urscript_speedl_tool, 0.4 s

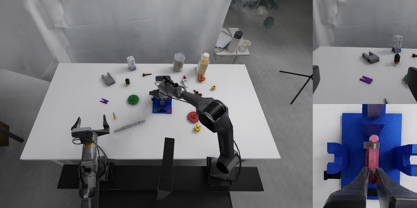R 53 834 564, -1 94 35, 100 1 -1, 10. L -289 719 355, -15 7 99, 99 7 14, 105. Camera 927, 1 85 52, 100 -2 0

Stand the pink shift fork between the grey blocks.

speedl(in_tool([-0.010, 0.000, 0.024, -0.02, -0.01, -0.01]), a=5) # right
rq_move(255) # right
speedl(in_tool([0.000, 0.000, 0.000, 0.00, 0.00, 0.00]), a=5) # left
rq_move(1) # left
